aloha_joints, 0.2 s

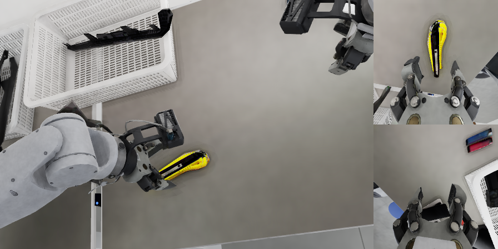R joints -16 -44 14 -75 -24 -43 56, 505 -214 131, 12 39 -91, 95 -31 0, 66. L joints 61 -49 -37 -110 50 -9 -72, 313 132 40, 12 -22 -97, -87 -50 1, 71. Camera 161 -207 727, 32 38 -87, 12 -93 -36
[1.067, -0.857, -0.644, -1.915, 0.869, -0.155, -1.252, 0.59, -0.274, -0.765, 0.245, -1.301, -0.419, -0.749, 0.977, 0.55]

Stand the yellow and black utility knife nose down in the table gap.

[1.046, -0.909, -0.623, -1.870, 0.893, -0.156, -1.252, 0.58, -0.274, -0.765, 0.245, -1.301, -0.419, -0.749, 0.977, 0.55]
